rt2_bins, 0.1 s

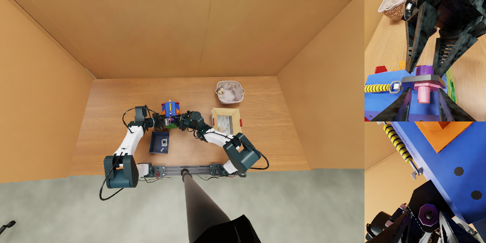R 314 83 144, 38 87 -31, -55 -5 -83, 35. L 311 120 144, 32 -79 -53, -91 -10 -41, 29. Camera 19 35 896, 35 -1 -94, -2 -100 0

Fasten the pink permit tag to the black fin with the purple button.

0 128 128 128 128 128 128 156 128 128 128 128 128 128 172
